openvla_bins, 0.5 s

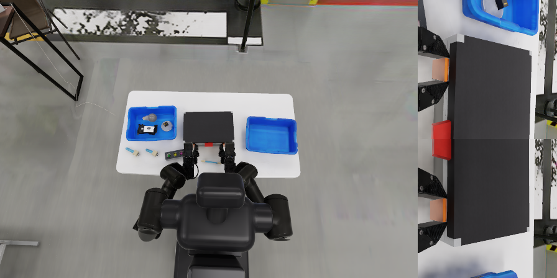R 104 43 1299, -1 -47 88, 100 -2 0, 34. L -105 45 1299, 0 -47 88, 100 -2 -1, 34. Camera 1330, 0 -32 -95

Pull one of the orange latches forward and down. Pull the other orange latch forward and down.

128 144 131 197 127 128 56 128 144 131 195 127 128 57
